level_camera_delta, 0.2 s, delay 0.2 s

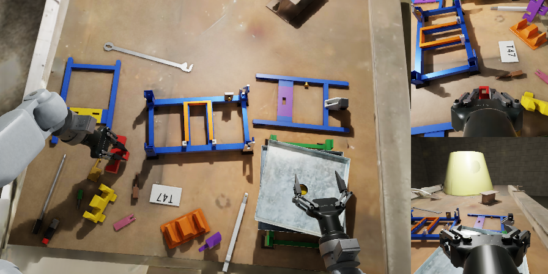R 284 986 240, -8 26 96, 100 1 8, 102. L -239 1107 322, 49 87 -9, -19 0 -98, 24. Camera 1149, 0 95 32, 100 0 0

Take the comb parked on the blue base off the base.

L501506500500500500477
